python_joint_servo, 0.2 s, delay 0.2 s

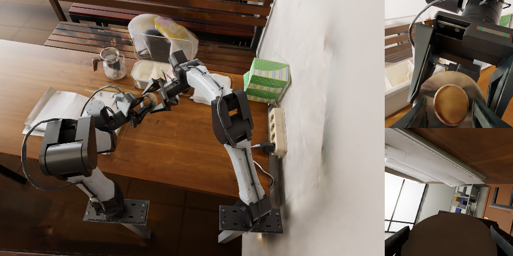R joints 31 136 119 -53 -59 95, 372 158 133, -28 83 -49, -85 -45 -28, 76. L joints 14 92 22 61 56 13, 359 172 142, 73 -68 -9, -69 -72 -9, 44. Camera -148 -18 823, 52 1 -86, 6 -100 3
right.servo_j([0.535, 2.376, 2.083, -0.925, -1.024, 1.656])
right.gripper.move(0.076)
left.servo_j([0.240, 1.611, 0.389, 1.061, 0.985, 0.225])
left.gripper.move(0.044)

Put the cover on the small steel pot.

right.servo_j([0.535, 2.376, 2.082, -0.925, -1.024, 1.656])
right.gripper.move(0.072)
left.servo_j([0.230, 1.624, 0.396, 1.083, 0.979, 0.215])
left.gripper.move(0.045)
